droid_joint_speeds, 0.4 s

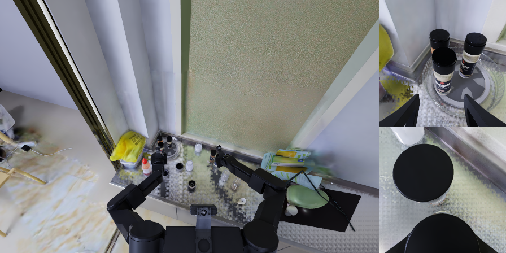R joints -58 32 84 -72 -73 -16 35, 581 -165 70, 53 25 -81, 42 -91 -1, 38. L joints 38 -33 -57 85 55 46 -16, 593 243 130, 91 7 -41, 8 -100 1, 50. Camera -110 68 1275, 64 -2 -77, 0 -100 3

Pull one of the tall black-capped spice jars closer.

[-0.06, 0.07, -0.05, -0.28, 0.01, -0.17, 0.14, 0.76, 0.00, 0.00, 0.00, 0.00, 0.00, 0.00, 0.00, 0.49]
